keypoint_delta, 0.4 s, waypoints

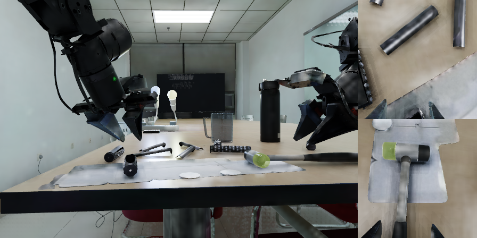R 249 45 447, -71 70 -6, -11 -3 99, 42. L -100 42 458, 27 81 52, 94 -9 -34, 35. Camera 97, 0 2 100, 100 1 0

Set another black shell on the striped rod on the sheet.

R500499496496494492497498501 L482500539530500457543497497
